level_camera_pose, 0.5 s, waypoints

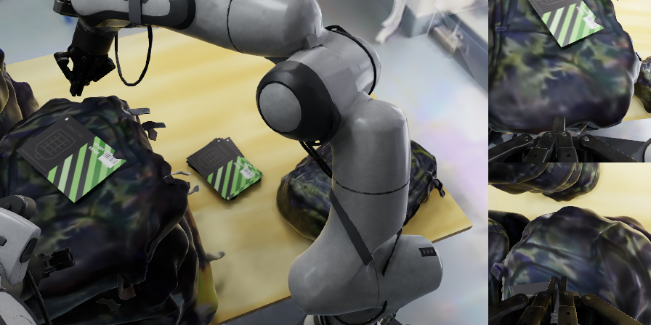R -367 757 753, -45 86 -24, 74 51 43, 7. L -297 700 316, 6 85 52, 95 -21 24, 0. Camera 1252, 0 81 59, 100 0 0
R408689438455586476574551543007 L426675329506585552595479524000

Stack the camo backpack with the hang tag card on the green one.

R398691449459591489584542535000
